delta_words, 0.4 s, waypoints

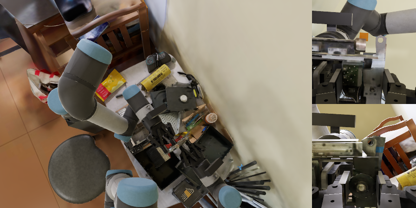R 119 1070 34, -60 0 80, 69 50 52, 28. L 59 1032 19, 58 0 -81, -68 -55 -48, 42. Camera 1318, 0 98 19, 100 0 0

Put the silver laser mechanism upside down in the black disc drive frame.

R right 0 tipaway 0 open 14 L right 0 tipaway 0 close 40
